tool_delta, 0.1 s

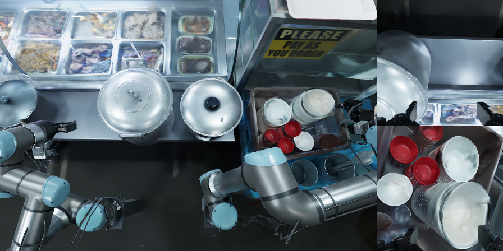R 672 860 319, -21 87 45, -36 -49 79, 88. L -499 798 260, 0 86 50, -100 1 -2, 87. Camera 1242, 0 95 30, 100 0 0

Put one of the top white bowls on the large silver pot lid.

R500500501500500500496
